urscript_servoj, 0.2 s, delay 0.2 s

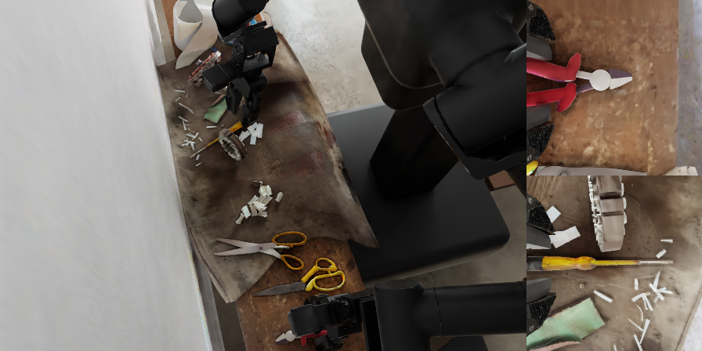R joints 0 -46 30 -122 -86 65 -53, 262 -180 55, 24 10 -97, 38 -92 0, 31. L joints 38 46 10 -117 63 52 21, 223 386 14, 31 0 -95, 0 -100 -1, 46. Camera 357 449 1043, -10 -41 -91, -97 25 0
servoj([-0.0012, -0.7945, 0.5202, -2.1229, -1.4993, 1.1312, -0.9285]) # right
rq_move(158) # right
servoj([0.6688, 0.8095, 0.1785, -2.0443, 1.0996, 0.9094, 0.3706]) # left
rq_move(113) # left

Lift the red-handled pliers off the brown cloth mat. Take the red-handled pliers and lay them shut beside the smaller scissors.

servoj([-0.0205, -0.7646, 0.5569, -2.0620, -1.4039, 1.1164, -0.8528]) # right
rq_move(155) # right
servoj([0.6604, 0.8073, 0.1757, -2.0462, 1.1048, 0.9223, 0.3858]) # left
rq_move(65) # left
